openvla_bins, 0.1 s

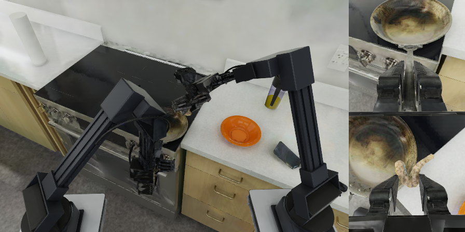R 51 -16 950, -16 35 92, 91 -30 28, 32. L -64 134 878, 7 -36 93, 100 7 -5, 15. Camera 795, 1 -68 -73

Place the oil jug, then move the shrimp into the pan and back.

116 127 129 128 118 117 0 128 128 128 128 128 128 0
